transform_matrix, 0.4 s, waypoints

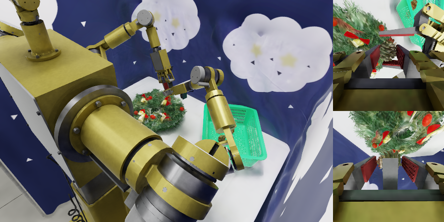R 519 89 183, 13 77 -62, -98 18 1, 55. L 518 89 188, -10 -49 -87, -16 -85 50, 34. Camera -141 -504 813, 56 52 -65, 68 -73 0
right matrix: -0.117 -0.984 0.132 0.519 -0.607 0.176 0.775 0.089 -0.786 0.011 -0.618 0.183; gripper: 0.055
left matrix: 0.983 -0.156 -0.097 0.518 -0.184 -0.852 -0.490 0.089 -0.006 0.500 -0.866 0.188; gripper: 0.034

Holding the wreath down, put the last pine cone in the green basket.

right matrix: -0.117 -0.984 0.133 0.519 -0.608 0.177 0.774 0.089 -0.785 0.010 -0.619 0.183; gripper: 0.033
left matrix: 0.983 -0.159 -0.093 0.519 -0.184 -0.855 -0.485 0.091 -0.002 0.494 -0.869 0.189; gripper: 0.023
